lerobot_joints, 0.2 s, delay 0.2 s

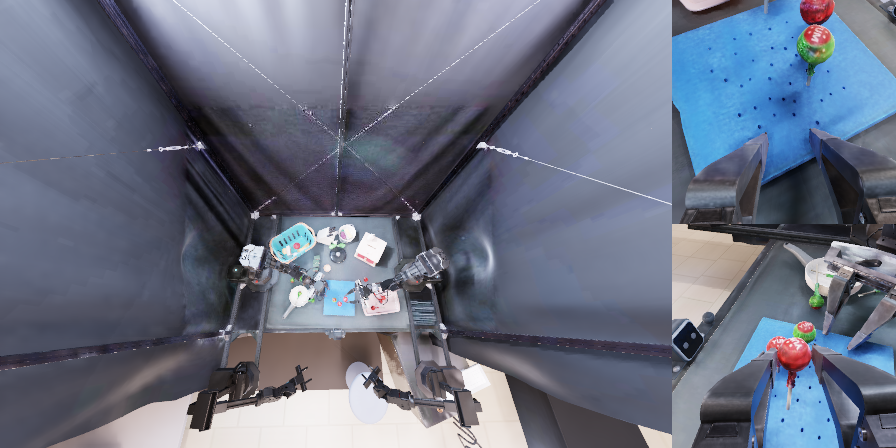R joints 23 4 54 13 -43 -9, -153 -47 111, -25 92 -30, 96 27 3, 24. L joints -6 11 52 33 -31 -17, -108 62 32, -37 -73 -58, -89 45 -1, 32. Camera -252 44 1246, 44 -3 -90, 0 -100 3
{"right_j1.pos": 23.4, "right_j2.pos": 4.4, "right_j3.pos": 53.8, "right_j4.pos": 13.2, "right_j5.pos": -42.6, "right_j6.pos": -9.3, "right_grip.pos": 39, "left_j1.pos": -6.4, "left_j2.pos": 11.3, "left_j3.pos": 52.5, "left_j4.pos": 32.8, "left_j5.pos": -31.4, "left_j6.pos": -17.1, "left_grip.pos": 51}

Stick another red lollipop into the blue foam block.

{"right_j1.pos": 24.0, "right_j2.pos": 8.0, "right_j3.pos": 52.5, "right_j4.pos": 12.9, "right_j5.pos": -49.0, "right_j6.pos": -10.7, "right_grip.pos": 12, "left_j1.pos": -6.7, "left_j2.pos": 11.6, "left_j3.pos": 52.5, "left_j4.pos": 33.0, "left_j5.pos": -31.1, "left_j6.pos": -17.0, "left_grip.pos": 50}
